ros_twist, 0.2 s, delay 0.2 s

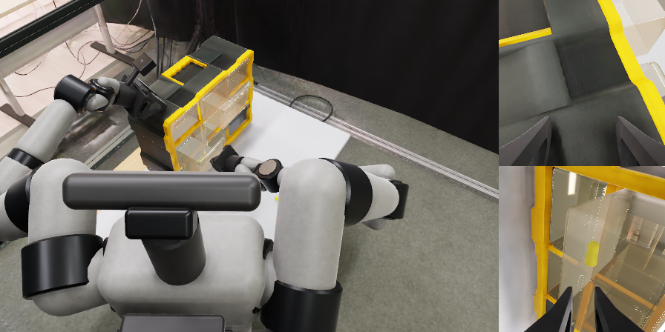R 481 23 155, 56 61 -56, 19 56 81, 15. L 545 166 326, 50 -58 -65, -77 -64 -2, 46. Camera -200 -82 1004, 62 1 -78, 2 -100 0

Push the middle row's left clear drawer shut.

right_twist: {linear: {x: 0.069, y: 0.100, z: 0.004}, angular: {x: 0.00, y: 0.00, z: 0.00}}
right_gripper: {position: 0.016}
left_twist: {linear: {x: -0.002, y: 0.000, z: 0.000}, angular: {x: 0.00, y: 0.00, z: 0.00}}
left_gripper: {position: 0.046}
